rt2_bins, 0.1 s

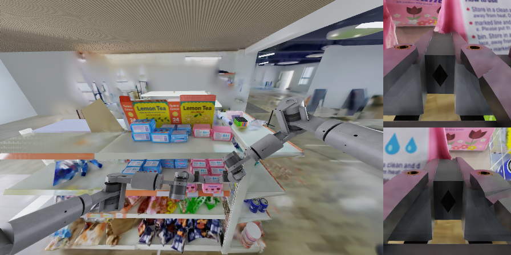R 613 -203 116, 54 0 -84, -1 -100 0, 0. L 619 -59 105, 51 -34 -80, -18 -94 28, 0. Base. Camera 96 -1 792, 90 2 -44, 1 -100 -1

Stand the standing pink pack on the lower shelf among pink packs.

0 128 128 128 128 128 128 255 129 128 128 128 128 128 255 128 128 128
